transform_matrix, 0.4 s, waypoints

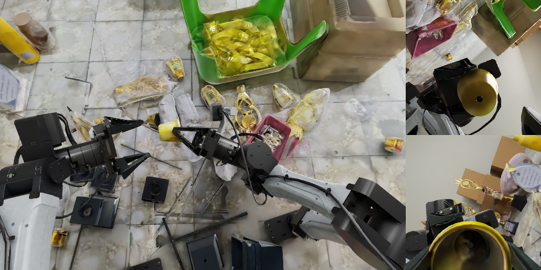R 320 5 269, 58 78 23, 37 0 -93, 57. L 322 95 276, 13 -92 -37, 73 -16 66, 81. Camera 148 1 765, 28 -9 -96, -30 -95 0
right matrix: 0.728 0.368 0.579 0.320 -0.623 0.004 0.782 0.005 0.286 -0.930 0.232 0.269; gripper: 0.057
left matrix: 0.670 0.730 0.132 0.322 0.356 -0.160 -0.921 0.095 -0.652 0.664 -0.367 0.276; gripper: 0.081

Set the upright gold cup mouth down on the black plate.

right matrix: 0.728 0.372 0.576 0.320 -0.622 0.006 0.783 0.006 0.288 -0.928 0.236 0.269; gripper: 0.017
left matrix: 0.700 0.700 0.140 0.319 0.341 -0.155 -0.927 0.093 -0.627 0.697 -0.347 0.285; gripper: 0.080
